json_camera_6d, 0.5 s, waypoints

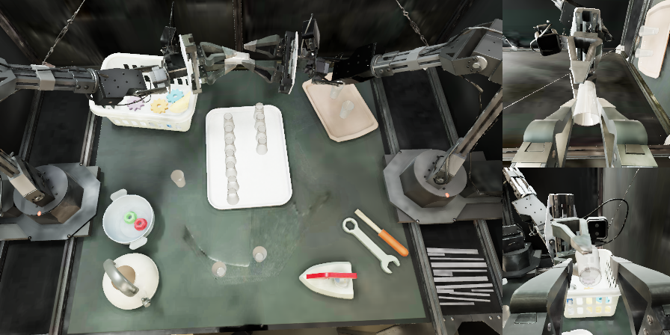R -8 -255 755, -98 -17 -11, 11 -91 40, 45. L -44 -247 761, 93 -32 17, -2 42 91, 32. Camera 842, 0 -41 -91
{"right": {"position": [-0.008, -0.255, 0.755], "rotation": [0.164, -0.379, -0.911, 0.113, -0.910, 0.399], "gripper": 0.045}, "left": {"position": [-0.044, -0.247, 0.761], "rotation": [0.367, 0.846, -0.388, -0.021, 0.425, 0.905], "gripper": 0.032}}

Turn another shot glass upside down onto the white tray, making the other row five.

{"right": {"position": [-0.012, -0.250, 0.756], "rotation": [0.167, -0.388, -0.906, 0.106, -0.907, 0.408], "gripper": 0.046}, "left": {"position": [-0.043, -0.249, 0.756], "rotation": [0.366, 0.848, -0.382, -0.005, 0.412, 0.911], "gripper": 0.027}}
